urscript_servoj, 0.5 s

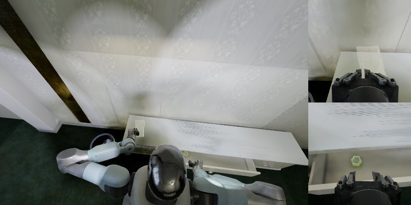R joints -32 4 -59 136 86 10 54, 279 -304 331, 57 -6 -82, -11 -99 0, 45. L joints 6 -16 48 -136 -100 7 -65, 460 239 494, 77 2 -63, 3 -100 -1, 9. Camera -76 48 1556, 63 4 -77, 10 -99 3
servoj([-0.5650, 0.0775, -1.0364, 2.3674, 1.4978, 0.1694, 0.9416]) # right
rq_move(144) # right
servoj([0.1000, -0.2738, 0.8303, -2.3789, -1.7379, 0.1257, -1.1291]) # left
rq_move(234) # left

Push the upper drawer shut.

rq_move(145) # right
rq_move(255) # left
